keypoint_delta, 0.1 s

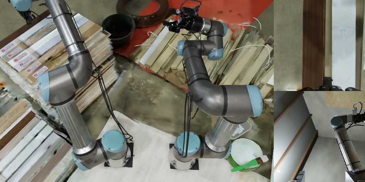R 122 793 898, -90 -41 -16, -42 90 4, 69. L -581 923 1026, -13 99 11, 76 17 -62, 0. Camera 1418, -2 84 54, 100 2 0

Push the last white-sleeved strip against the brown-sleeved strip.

R500500500502496500498505500 L493516506496499502496498502
